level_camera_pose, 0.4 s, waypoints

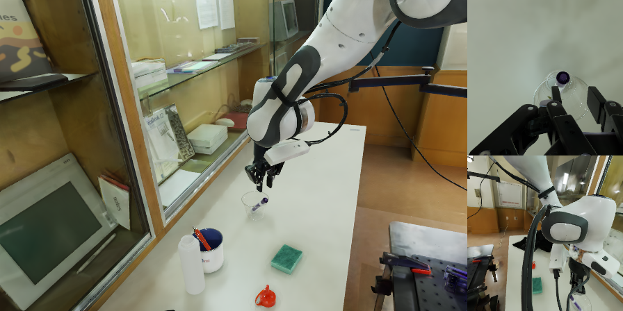R 67 519 808, -4 100 7, -85 0 -52, 34. Camera 674, -3 45 89, 100 6 0
R517630452496600507415500448034

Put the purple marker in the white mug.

R517642455496600506415500448034
